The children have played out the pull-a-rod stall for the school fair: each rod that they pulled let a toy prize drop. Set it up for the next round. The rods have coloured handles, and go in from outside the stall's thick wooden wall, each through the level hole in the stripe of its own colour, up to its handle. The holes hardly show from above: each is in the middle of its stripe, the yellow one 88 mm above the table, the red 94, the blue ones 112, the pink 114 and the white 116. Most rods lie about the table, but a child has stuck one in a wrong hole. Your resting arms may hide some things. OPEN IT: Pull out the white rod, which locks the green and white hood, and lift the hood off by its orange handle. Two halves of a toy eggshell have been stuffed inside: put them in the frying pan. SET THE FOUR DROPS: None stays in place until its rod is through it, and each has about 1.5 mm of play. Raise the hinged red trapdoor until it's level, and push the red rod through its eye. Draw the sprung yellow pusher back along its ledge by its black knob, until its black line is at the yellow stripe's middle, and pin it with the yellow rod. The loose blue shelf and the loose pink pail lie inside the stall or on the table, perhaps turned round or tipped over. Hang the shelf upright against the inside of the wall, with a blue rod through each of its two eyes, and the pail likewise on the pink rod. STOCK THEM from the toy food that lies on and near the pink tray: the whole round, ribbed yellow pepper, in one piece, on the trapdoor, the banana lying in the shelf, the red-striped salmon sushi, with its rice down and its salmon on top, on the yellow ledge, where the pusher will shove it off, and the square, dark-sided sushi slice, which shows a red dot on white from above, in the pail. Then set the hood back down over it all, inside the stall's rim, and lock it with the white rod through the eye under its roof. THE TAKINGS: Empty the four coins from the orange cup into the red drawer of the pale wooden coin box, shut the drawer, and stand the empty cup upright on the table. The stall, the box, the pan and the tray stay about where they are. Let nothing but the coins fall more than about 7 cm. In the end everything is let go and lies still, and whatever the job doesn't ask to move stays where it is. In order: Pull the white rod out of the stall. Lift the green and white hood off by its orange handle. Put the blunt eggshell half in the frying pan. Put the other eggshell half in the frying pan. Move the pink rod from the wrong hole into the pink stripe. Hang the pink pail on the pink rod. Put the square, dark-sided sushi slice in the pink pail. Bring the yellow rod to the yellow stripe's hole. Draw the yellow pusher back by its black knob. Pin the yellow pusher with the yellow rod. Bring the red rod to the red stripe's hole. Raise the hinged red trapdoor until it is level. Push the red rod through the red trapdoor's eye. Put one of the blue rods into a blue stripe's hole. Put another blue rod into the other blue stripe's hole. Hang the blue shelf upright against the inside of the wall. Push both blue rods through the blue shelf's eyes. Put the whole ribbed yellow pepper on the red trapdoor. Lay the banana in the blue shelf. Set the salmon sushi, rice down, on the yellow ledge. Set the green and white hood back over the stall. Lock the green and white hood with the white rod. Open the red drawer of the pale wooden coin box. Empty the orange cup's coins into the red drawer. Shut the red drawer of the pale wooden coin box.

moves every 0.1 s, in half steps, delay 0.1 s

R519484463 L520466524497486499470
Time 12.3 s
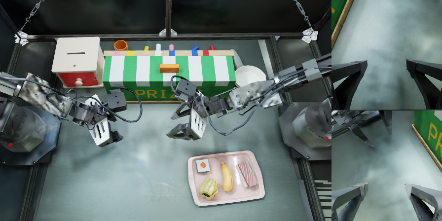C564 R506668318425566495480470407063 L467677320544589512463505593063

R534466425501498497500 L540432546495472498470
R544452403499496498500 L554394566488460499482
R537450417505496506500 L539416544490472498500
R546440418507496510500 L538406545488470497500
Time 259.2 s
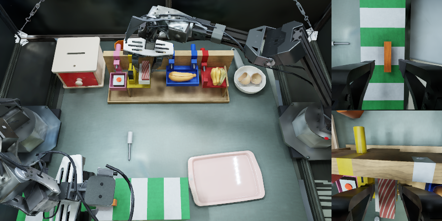C564 R485667369482598499402482497038 L466645263533594500498500600038

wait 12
R500508500
R500514500
R502520499
R504528498
R506528495
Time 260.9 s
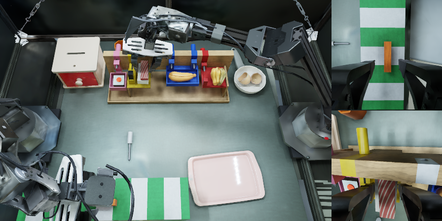C564 R484667369480598500402480497038 L466645263533594500498500600038

R509522496
R509516496
R507514497
R507512497
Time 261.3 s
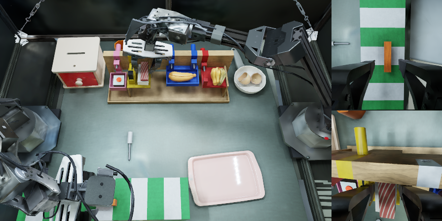C564 R484668369480598500402480497038 L466645263533594500498500600038

R507512497
R505510498
R504508498
R503504501
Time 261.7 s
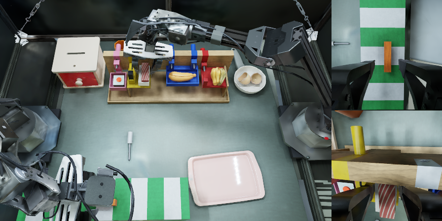C564 R485669369481598500402481497038 L466645263533594500498500600038

R502504499
hold
R503504501
hold
R501504502
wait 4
R499502498500500500514
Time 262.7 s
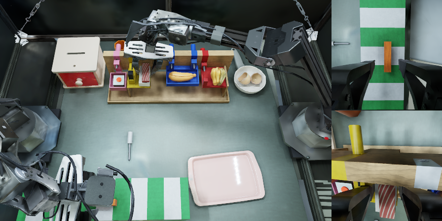C564 R485670369481598499402481497038 L466645263533594500498500600038

R499502498500500500507
hold
hold
hold
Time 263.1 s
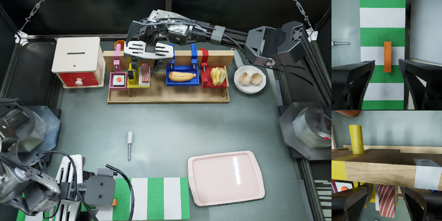C564 R485670369481598499402481497045 L466645263533594500498500600038

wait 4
R498470501501500502500
R495438502502500505500
R495416504
R498408505502502504500
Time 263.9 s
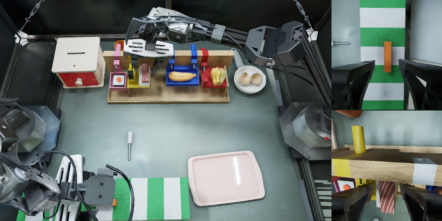C564 R485667369482598500402482497045 L466645263533594500498500600038

R524392509501504502500
R547386516500506500500
R576392543502514499500
R596404569502520499500
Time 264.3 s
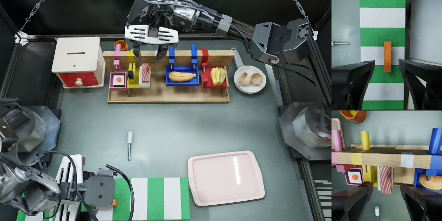C564 R490652370483599500401483498045 L466645263533594500498500600038

R616428582500526496500
R625446584500528491500
R629458573500528489500
R633462563498526490500
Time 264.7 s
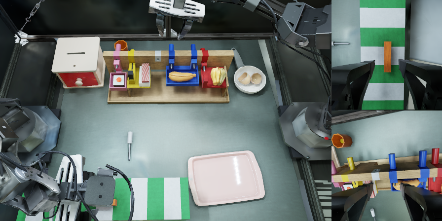C564 R510640384486599503402486513045 L466645263533594500498500600038

R636464549498526490500
R640468543498528490500
R642474533496528491500
R643478526496526491500
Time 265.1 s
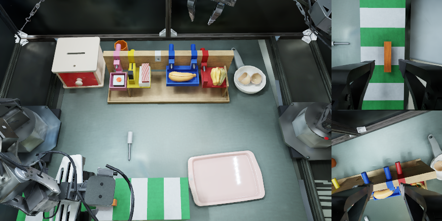C564 R533633393492600503405491529045 L466645263533594500498500600038

R617492516493522490500
R591504507493518490500
R548510498495508494500
R520508495496504495500
